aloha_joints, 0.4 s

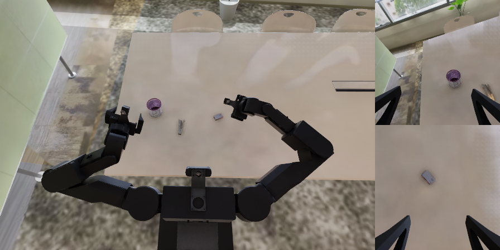R joints -93 53 80 -102 -73 24 68, 483 -194 242, 49 27 -83, 86 -29 41, 72. L joints 102 -75 -59 142 68 44 -80, 340 295 422, 95 -2 -32, -12 -94 -32, 100. Camera -128 15 1173, 48 3 -88, 2 -100 -2
[1.774, -1.316, -1.030, 2.476, 1.180, 0.765, -1.403, 1.00, -1.620, 0.920, 1.389, -1.783, -1.273, 0.424, 1.189, 0.72]

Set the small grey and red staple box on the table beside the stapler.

[1.774, -1.316, -1.030, 2.476, 1.180, 0.765, -1.403, 0.99, -1.619, 0.782, 1.486, -1.571, -1.264, 0.663, 1.166, 0.66]
